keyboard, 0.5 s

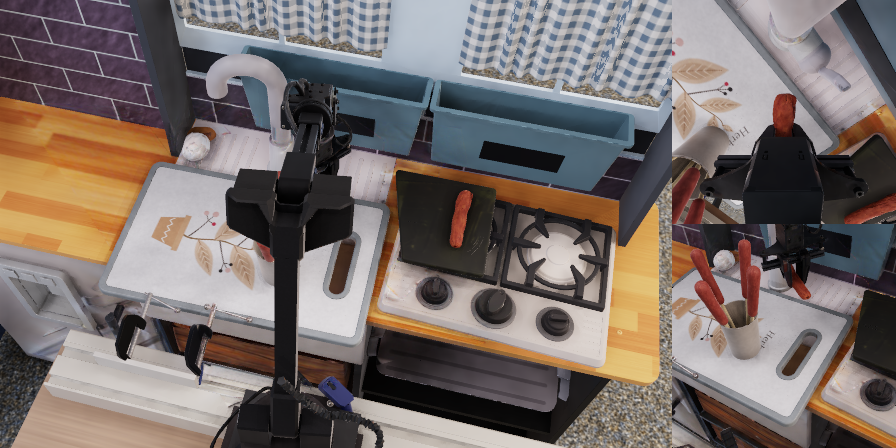R -12 798 597, 1 100 -1, 79 0 61, 19. Camera 878, 1 84 55, 100 -1 0

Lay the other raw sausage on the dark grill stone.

> d61 r3 s9 e14 x3
